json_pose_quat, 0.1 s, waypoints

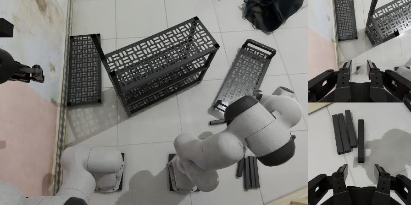R 141 -601 112, -54 18 -82, 31 95 0, 50. L 180 279 747, 28 0 -96, 1 -100 0, 30. Camera -50 -39 1190, 35 0 -94, 1 -100 1
{"right": {"position": [0.141, -0.601, 0.112], "rotation": [0.296, -0.149, -0.942, -0.047], "gripper": 0.050}, "left": {"position": [0.180, 0.279, 0.747], "rotation": [0.001, -0.990, -0.003, -0.141], "gripper": 0.030}}

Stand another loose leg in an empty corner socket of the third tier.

{"right": {"position": [0.126, -0.596, 0.088], "rotation": [0.297, -0.147, -0.942, -0.048]}, "left": {"rotation": [-0.002, -0.990, -0.003, -0.141]}}
